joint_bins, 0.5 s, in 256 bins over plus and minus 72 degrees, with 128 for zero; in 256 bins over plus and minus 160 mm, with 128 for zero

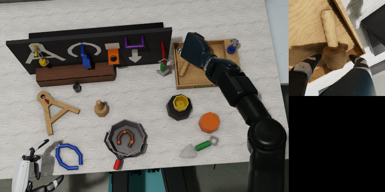R joints -75 -27 86 57 -51 -20 -8, 667 -158 49, 46 -2 -89, 51 82 25, 56, tips -5 54 202, 1 123 199, -12 80 139, -35 88 135, -57 99 133. L joints 14 32 13 -26 -5 -14 -9, 322 268 164, 35 -94 -2, 91 33 23, 96, tips -19 50 164, -10 191 168, 5 111 123, 28 117 119, 51 127 115. Camera 150 28 1231, 30 -2 -95, -6 -100 0

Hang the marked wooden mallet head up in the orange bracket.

128 128 128 128 128 128 128 167 128 128 128 128 128 128 128 128 128 128 128 128 128 128 128 128 128 128 128 128 128 128 255 128 128 128 128 128 128 128 128 128 128 128 128 128 128 128
